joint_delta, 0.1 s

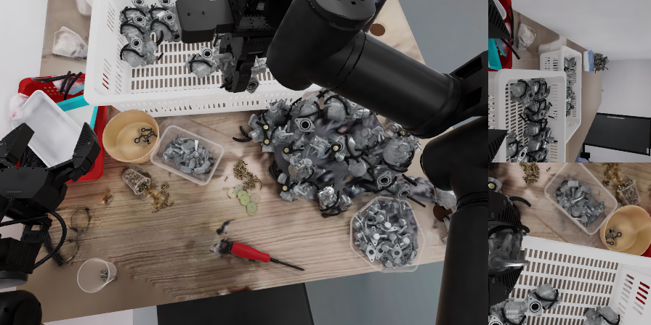R joints -79 -39 68 -100 1 54 85, 546 -98 219, 14 26 -96, 98 10 17, 49. L joints 7 8 14 -157 14 70 -10, 478 228 251, 95 -16 -27, -16 -99 1, 108. Camera 198 -71 728, 28 -5 -96, -17 -99 0

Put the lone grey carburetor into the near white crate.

R474561508668513458492458
